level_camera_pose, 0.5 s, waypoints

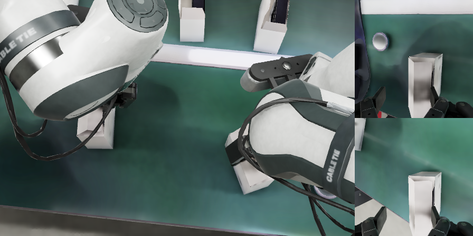R 123 727 150, -33 94 -11, 89 34 30, 72. L -164 727 240, -35 94 0, 94 35 -1, 72. Camera 852, 0 96 28, 100 0 0
R531682288467594489589534530072 L459682310465594500594535499072

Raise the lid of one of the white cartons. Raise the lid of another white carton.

R531682288468594489589534530072
